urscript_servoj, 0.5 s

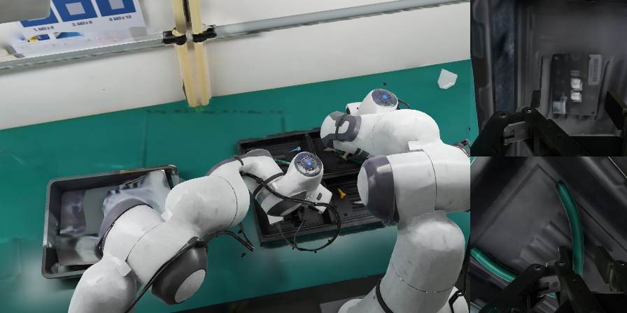R joints 4 24 -15 -131 19 152 -70, 511 -438 22, 0 5 -100, -67 74 3, 34. L joints -39 41 -19 -102 18 139 19, 363 -214 21, -2 1 -100, 100 5 -2, 71. Camera 2 30 1260, 42 -8 -90, -18 -98 0
servoj([0.0688, 0.4123, -0.2649, -2.2858, 0.3388, 2.6475, -1.2250]) # right
rq_move(156) # right
servoj([-0.6794, 0.7120, -0.3301, -1.7719, 0.3168, 2.4199, 0.3273]) # left
rq_move(51) # left

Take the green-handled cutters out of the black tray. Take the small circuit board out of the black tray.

servoj([0.0602, 0.4241, -0.2567, -2.2850, 0.3459, 2.6758, -1.2356]) # right
rq_move(254) # right
servoj([-0.6970, 0.7079, -0.3094, -1.7821, 0.3216, 2.4481, 0.2983]) # left
rq_move(167) # left
